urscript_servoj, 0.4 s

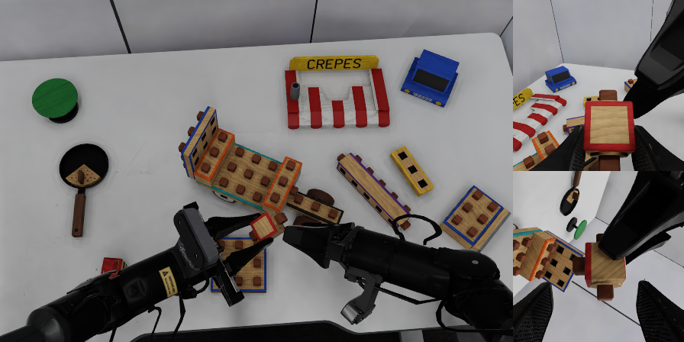R joints 13 68 -26 -80 -47 -62, 236 -87 233, 43 85 -31, -28 45 85, 57. L joints -44 85 -34 33 -38 -16, 246 -28 226, 42 -88 -21, -91 -41 -8, 31. Camera 24 -13 940, 40 -2 -92, -6 -100 0
servoj([0.2196, 1.1873, -0.4593, -1.4019, -0.8290, -1.0883]) # right
rq_move(109) # right
servoj([-0.7660, 1.4848, -0.5978, 0.5836, -0.6713, -0.2795]) # left
rq_move(176) # left

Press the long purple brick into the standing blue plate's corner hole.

servoj([0.1748, 1.2263, -0.4820, -1.1751, -0.6931, -1.1344]) # right
rq_move(124) # right
rq_move(255) # left
